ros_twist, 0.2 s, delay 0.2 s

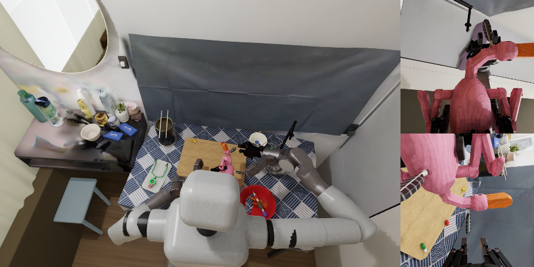R 423 -149 238, 47 70 -54, 42 37 83, 21. L 301 -84 206, 20 -91 37, 30 41 86, 62. Camera -181 10 1243, 56 4 -83, 7 -100 0

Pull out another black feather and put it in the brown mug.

right_twist: {linear: {x: -0.006, y: 0.000, z: 0.001}, angular: {x: 0.02, y: 0.02, z: 0.03}}
right_gripper: {position: 0.022}
left_twist: {linear: {x: 0.000, y: 0.000, z: 0.000}, angular: {x: 0.00, y: 0.00, z: 0.00}}
left_gripper: {position: 0.021}
